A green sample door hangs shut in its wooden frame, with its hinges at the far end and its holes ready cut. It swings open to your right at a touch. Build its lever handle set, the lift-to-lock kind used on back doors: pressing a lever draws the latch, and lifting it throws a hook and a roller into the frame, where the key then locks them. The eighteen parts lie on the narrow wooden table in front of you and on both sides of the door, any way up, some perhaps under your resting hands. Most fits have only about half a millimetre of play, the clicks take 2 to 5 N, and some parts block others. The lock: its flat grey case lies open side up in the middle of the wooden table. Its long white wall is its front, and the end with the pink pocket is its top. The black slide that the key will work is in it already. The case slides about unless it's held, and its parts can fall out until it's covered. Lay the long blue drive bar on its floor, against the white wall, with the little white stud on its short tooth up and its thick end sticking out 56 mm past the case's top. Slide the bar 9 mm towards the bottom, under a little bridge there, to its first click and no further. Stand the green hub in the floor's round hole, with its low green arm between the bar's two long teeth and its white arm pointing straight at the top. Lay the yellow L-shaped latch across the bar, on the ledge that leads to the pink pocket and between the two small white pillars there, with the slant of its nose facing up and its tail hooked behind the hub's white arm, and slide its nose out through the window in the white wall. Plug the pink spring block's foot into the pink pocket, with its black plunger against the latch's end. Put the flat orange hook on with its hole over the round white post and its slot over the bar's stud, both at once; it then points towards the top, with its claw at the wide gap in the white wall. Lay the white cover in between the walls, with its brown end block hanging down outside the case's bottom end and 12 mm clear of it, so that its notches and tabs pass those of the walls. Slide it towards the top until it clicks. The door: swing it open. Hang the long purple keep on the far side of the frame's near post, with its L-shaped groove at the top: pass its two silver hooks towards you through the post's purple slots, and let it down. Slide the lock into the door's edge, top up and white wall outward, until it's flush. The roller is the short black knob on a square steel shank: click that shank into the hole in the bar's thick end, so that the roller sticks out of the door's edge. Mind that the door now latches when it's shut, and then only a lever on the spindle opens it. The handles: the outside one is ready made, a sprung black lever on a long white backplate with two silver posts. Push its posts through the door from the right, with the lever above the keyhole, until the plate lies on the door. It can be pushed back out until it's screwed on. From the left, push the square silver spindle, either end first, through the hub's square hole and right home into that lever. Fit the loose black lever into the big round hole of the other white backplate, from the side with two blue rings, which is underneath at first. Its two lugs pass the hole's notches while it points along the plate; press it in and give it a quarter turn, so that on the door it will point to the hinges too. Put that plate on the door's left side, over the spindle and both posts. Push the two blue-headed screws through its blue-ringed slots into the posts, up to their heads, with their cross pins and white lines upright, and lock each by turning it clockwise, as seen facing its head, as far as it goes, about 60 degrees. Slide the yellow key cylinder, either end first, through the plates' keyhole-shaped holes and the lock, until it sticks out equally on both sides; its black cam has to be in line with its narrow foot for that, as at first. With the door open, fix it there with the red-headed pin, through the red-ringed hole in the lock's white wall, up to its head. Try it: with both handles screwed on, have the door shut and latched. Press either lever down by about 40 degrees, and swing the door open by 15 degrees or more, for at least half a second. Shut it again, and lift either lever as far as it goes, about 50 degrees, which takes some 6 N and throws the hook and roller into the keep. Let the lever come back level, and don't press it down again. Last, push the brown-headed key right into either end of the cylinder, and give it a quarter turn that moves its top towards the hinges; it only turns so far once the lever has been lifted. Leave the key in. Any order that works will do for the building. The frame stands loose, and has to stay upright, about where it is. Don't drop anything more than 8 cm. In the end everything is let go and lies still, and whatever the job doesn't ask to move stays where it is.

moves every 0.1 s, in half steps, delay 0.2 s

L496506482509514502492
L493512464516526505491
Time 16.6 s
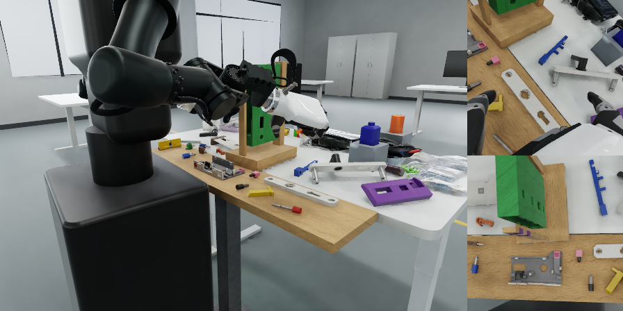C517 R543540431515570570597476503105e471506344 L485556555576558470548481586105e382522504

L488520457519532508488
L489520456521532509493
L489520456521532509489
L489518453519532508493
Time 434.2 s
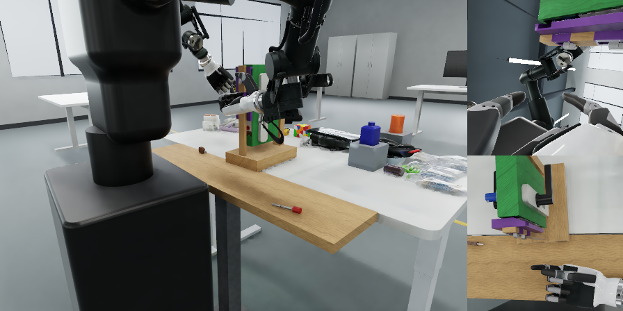C517 R502514470466439572467579552045e535471379 L506524554581553473504540591010e439428524

R485490496500502516500 L524458489503508487496
R484486498501504521500 L531446484505510481496
R478484498501506524500e491524485 L537434478506512477496
R486490499500504516500e491520485 L521458486504508485496
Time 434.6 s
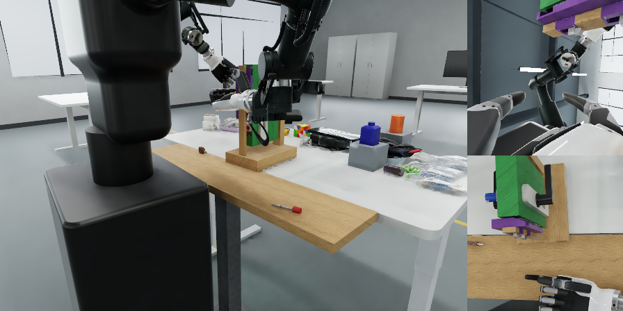C517 R498511469475434571457573553045e534473378 L512514551585543470514537592010e437426524

R491496498499504517500 L520456485504508485496
R495490503500508523500 L523444480505510481496
R488486506500508526500 L527434475506512477496
R489486507500510526500 L521436473509512476496
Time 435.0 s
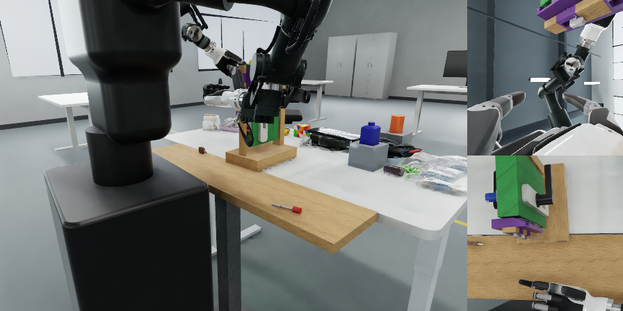C517 R496508469487431572450567555045e533477376 L517504548588533465524532592010e435423524

R493486509502512527500 L518434471508512473496
R494490508501510524500e489530489 L513444474506510479496e474498517
R495496503500504513500e488522486 L505446468507512478496e467504525
R497506498496500505500 L500442462508516471496
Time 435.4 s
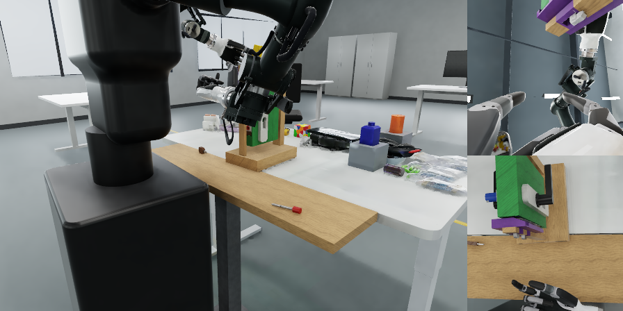C517 R494505471505430571443557560045e532480376 L521492542589520459536522590010e432422524

L497466475505510481496
L486478469505512481496
L476474450508518473496e439558574
L469486440505520474496
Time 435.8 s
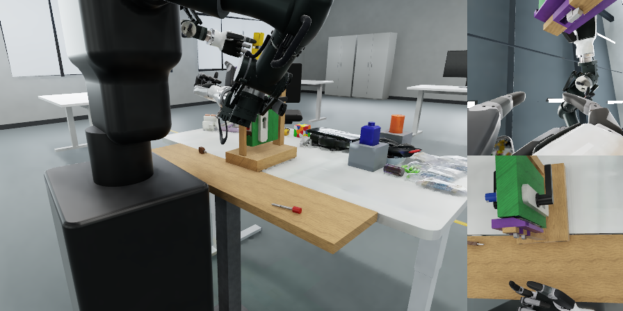C517 R493505471508431572441555560045e531483374 L521482536587508452547511587010e426424530

L466494446500516477496
Re493508489 L472502452500514484496
Re493508489 L470504451498514486496
R498506496 L469506442500518484496e465576531
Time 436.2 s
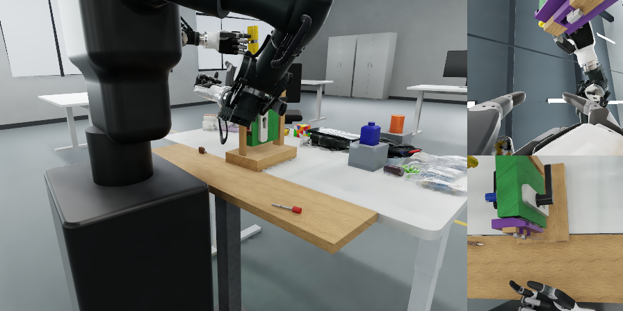C517 R494505471508430571442555560045e531483374 L516479524580496440560497580010e415437542

L469508440497518485496
L468512444494516485496
L465508437494518485496
L466510440494518485496
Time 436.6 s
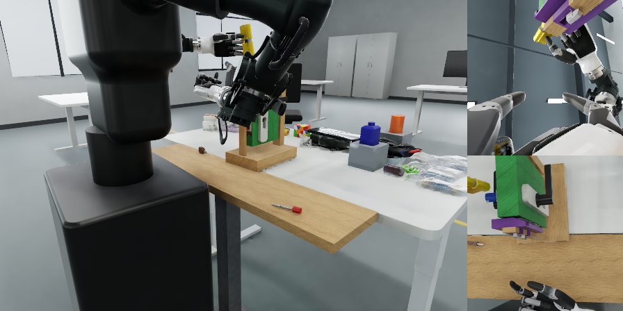C517 R494505471508431572441555560045e530483373 L510480511570487430569490571010e409451548

L464508439492518484496
L463508440490516484496
L462508442490516484496
L456510445488512483496
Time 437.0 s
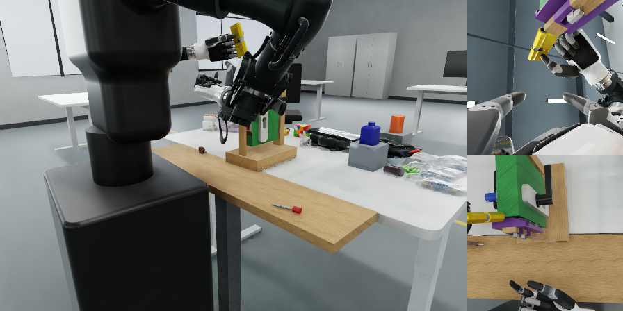C517 R494505471508431572442555560045e530484373 L503480498558477422577483562010e405466549

L456514453486508482496
L461514459485506483496
L476510476489504491496
L481514485492498494496
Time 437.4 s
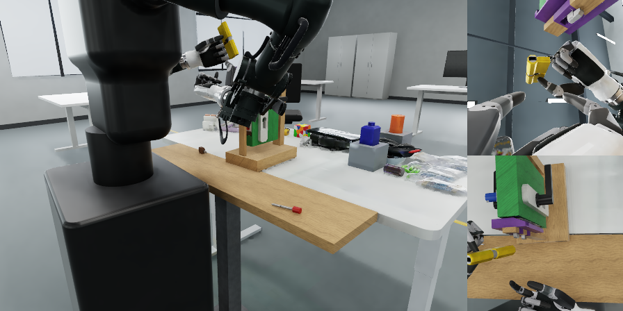C517 R494505471508431572442555560045e530484373 L494482487547464419579477556010e400483546

Re495506493 L480518487495494491496e468562467
Re495508493 L480520490492492494496e464562462
L485518493492494497496
L487514494495496496496
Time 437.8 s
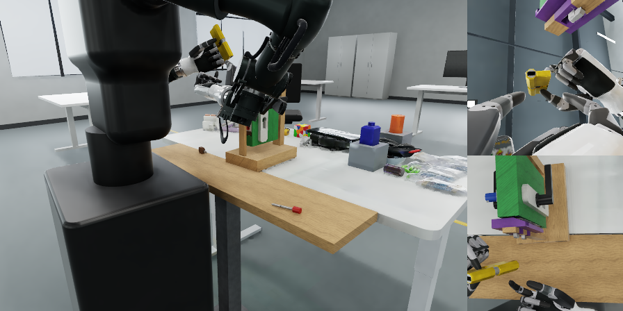C517 R494505471508430571442555560045e530484372 L489484483545457422577475558010e395495541

L489510494498496496496
L491508495497496498496
L492506497497496498496e478528473
L492508497497498498496e478528470
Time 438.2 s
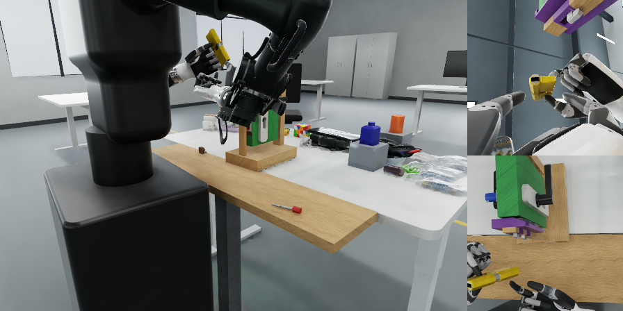C517 R494505471508431572441555560045e529484372 L487487482546453424575475561010e391501536

L492510497497496498496
L495506496
hold
Le491510488
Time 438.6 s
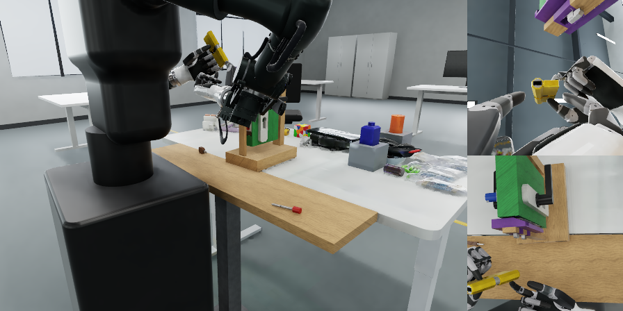C517 R494505471508431572442555560045e529484372 L486488481547451426573475563010e388506532

Le491510488
hold
hold
hold
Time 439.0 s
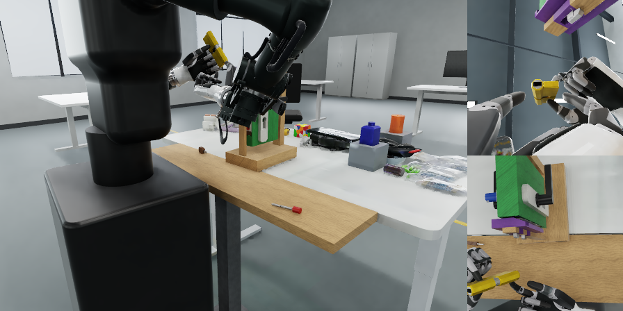C517 R494505471508431572442555560045e529484372 L485488481547451426573475563010e387507530

hold
hold
hold
hold
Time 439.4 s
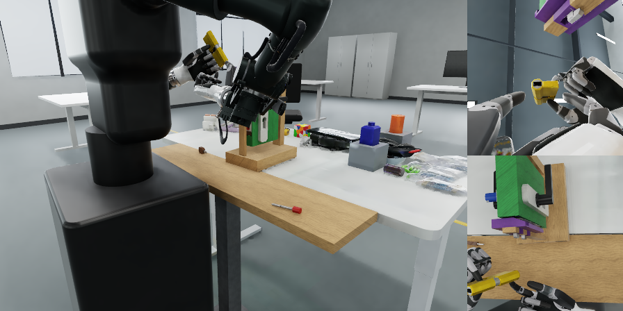C517 R494505471508431572442555560045e529484372 L485488481547451426573474563010e387507530

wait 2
R499496504502502501500
R501494508
R499492512504502501500
R499492512
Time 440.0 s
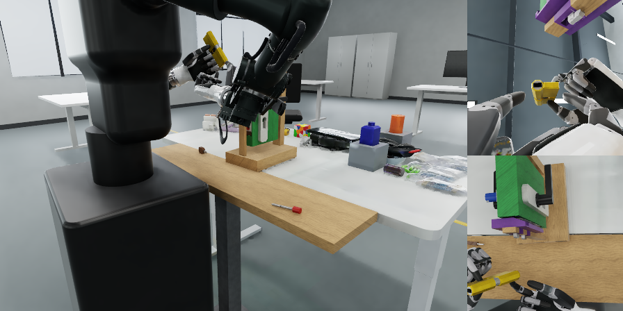C517 R494505471508431571442555560045e529485372 L485488481547451426573474563010e387507530

R498494509504502501500
R500494510
R500494510503502502500
R500492510
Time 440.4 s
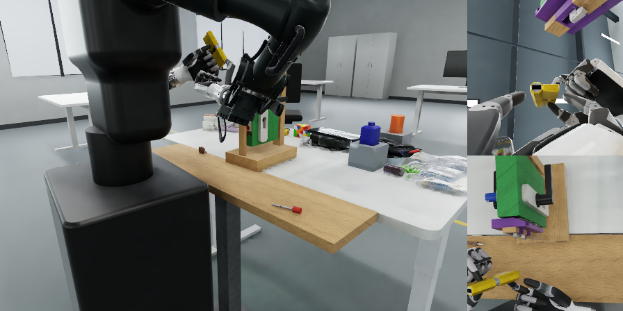C517 R494504473510429570443553562045e529486373 L485488481547451426573474563010e387507530

R500492510503502502500
R500490510
R501490511
R501494508
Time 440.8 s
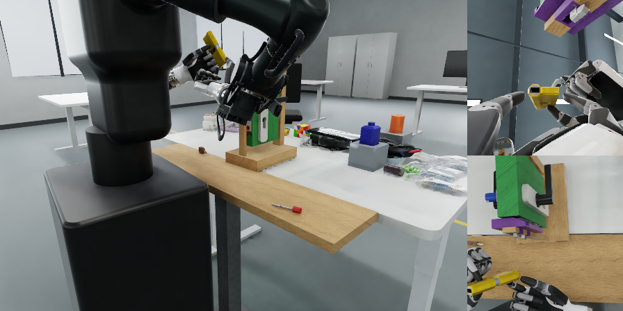C517 R494502474511428568443552564045e529487374 L485488481547451426573474563010e387507530

R499492507
R501492508
R499492507
R499496504
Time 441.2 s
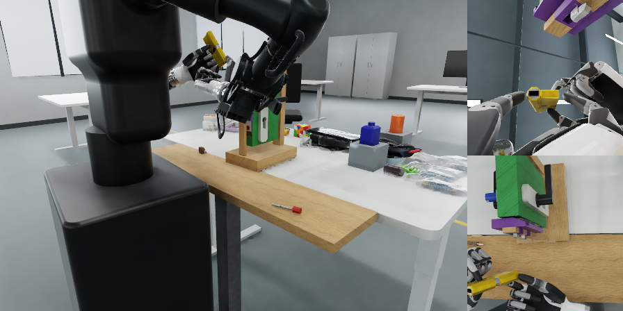C517 R494501476511428568443551564045e530487375 L485488481547451426573474563010e387507530

hold
hold
hold
R499498502500500500460
R499498502500500500460
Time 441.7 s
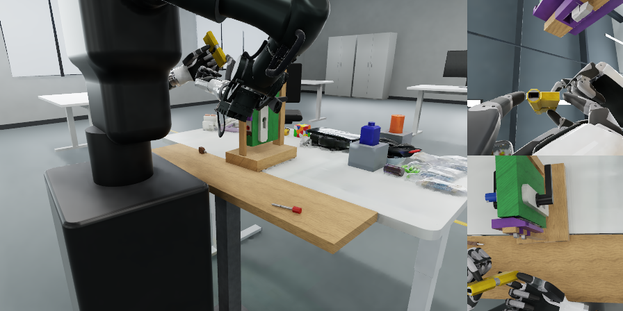C517 R494500476511428568443551564045e530486376 L485488481547451426573474563010e387507530

R500498500500500500469
R500500500501500498469
R498500499501500498469
hold
